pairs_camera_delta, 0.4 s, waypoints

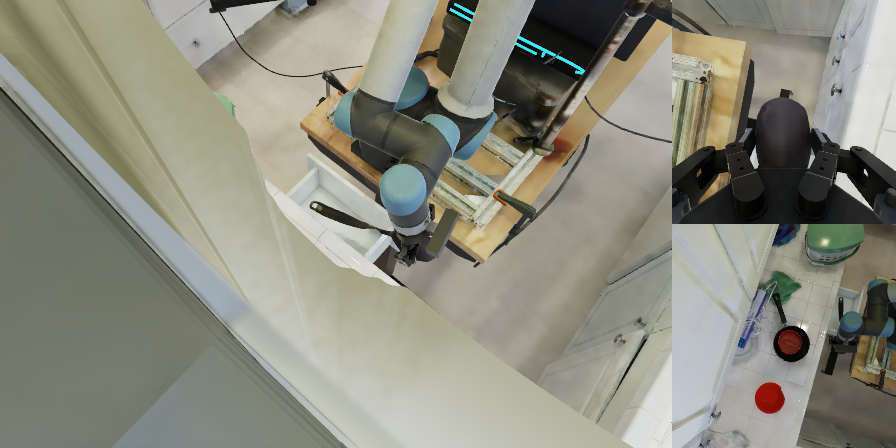R 182 46 1045, 25 37 89, -48 85 -22, 61. Camera 1027, 0 -42 -91

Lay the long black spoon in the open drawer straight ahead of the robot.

position x=-70 y=-48 z=+117 rotation rx=+3.5 ry=-4.6 rz=-27.8 grip=-11
